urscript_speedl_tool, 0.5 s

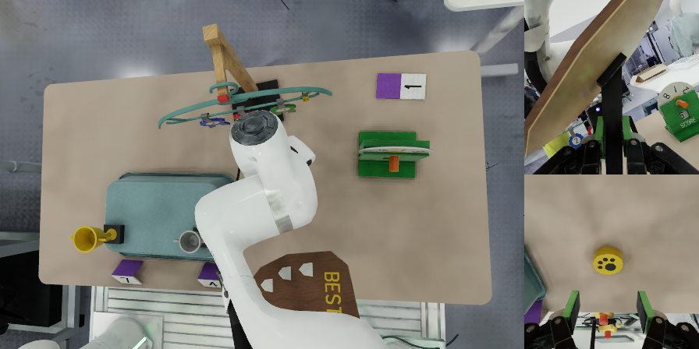R -105 776 -32, -2 93 -36, 100 2 0, 68. L -70 612 -212, 19 -23 95, 91 41 -8, 21. Camera 860, -19 98 6, 98 19 0

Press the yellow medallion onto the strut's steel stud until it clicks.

speedl(in_tool([0.005, -0.001, 0.014, -0.03, 0.02, 0.01]), a=5) # right
rq_move(55) # right
speedl(in_tool([0.000, 0.000, 0.000, 0.00, 0.00, 0.00]), a=5) # left
rq_move(255) # left
